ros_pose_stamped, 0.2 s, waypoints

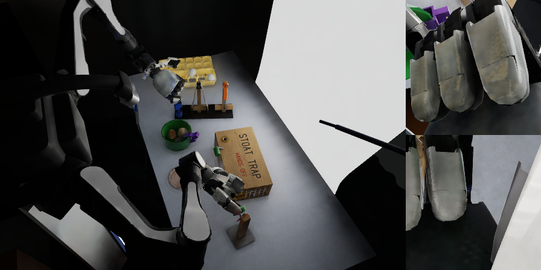R 367 -251 118, 8 -90 -43, -39 -42 82, 56, tips 32 113 71, 34 32 78, 22 72 5, 35 72 -11, 51 70 -24. L 345 278 138, 0 0 -100, 26 -96 0, 28, tips 37 -99 72, 37 -44 73, 19 -71 12, 34 -70 -2, 41 -78 -26. Camera 122 -570 1023, 22 56 -80, 93 -37 0
right_pose: {position: {x: 0.3668, y: -0.2507, z: 0.1184}, orientation: {x: 0.831, y: -0.149, z: 0.140, w: 0.517}}
right_gripper: {position: 0.0563}
right_thumb: {thumb_x: 0.0319, thumb_y: 0.1132, thumb_z: 0.0706}
right_index: {index_x: 0.0345, index_y: 0.0318, index_z: 0.0776}
right_middle: {middle_x: 0.0219, middle_y: 0.0721, middle_z: 0.0046}
right_ring: {ring_x: 0.0350, ring_y: 0.0722, ring_z: -0.0107}
right_little: {little_x: 0.0506, little_y: 0.0698, little_z: -0.0236}
left_pose: {position: {x: 0.3449, y: 0.2783, z: 0.1382}, orientation: {x: -0.991, y: -0.133, z: 0.000, w: 0.000}}
left_gripper: {position: 0.0281}
left_thumb: {thumb_x: 0.0369, thumb_y: -0.0986, thumb_z: 0.0719}
left_index: {index_x: 0.0369, index_y: -0.0443, index_z: 0.0729}
left_middle: {middle_x: 0.0194, middle_y: -0.0706, middle_z: 0.0119}
left_ring: {ring_x: 0.0343, ring_y: -0.0702, ring_z: -0.0023}
left_little: {little_x: 0.0410, little_y: -0.0781, little_z: -0.0263}

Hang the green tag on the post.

right_pose: {position: {x: 0.3680, y: -0.2597, z: 0.1166}, orientation: {x: 0.827, y: -0.152, z: 0.140, w: 0.523}}
right_gripper: {position: 0.0357}
right_ring: {ring_x: 0.0349, ring_y: 0.0721, ring_z: -0.0108}
left_pose: {position: {x: 0.3451, y: 0.2785, z: 0.1383}, orientation: {x: -0.991, y: -0.133, z: -0.001, w: 0.000}}
left_gripper: {position: 0.0337}
left_thumb: {thumb_x: 0.0369, thumb_y: -0.0982, thumb_z: 0.0718}
left_index: {index_x: 0.0369, index_y: -0.0450, index_z: 0.0727}
